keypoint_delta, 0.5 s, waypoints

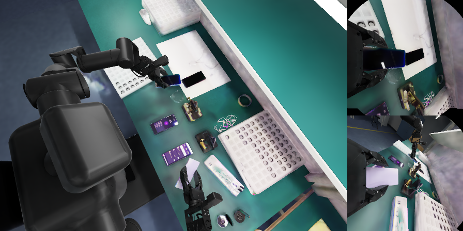R 92 819 -28, -7 55 83, 78 55 -30, 70. L -32 866 508, 56 83 8, 16 -1 -99, 78. Camera 926, 1 95 30, 100 -1 0

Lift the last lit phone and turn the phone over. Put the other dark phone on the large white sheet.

R474495574556407524473443545 L613508601511498559472497515
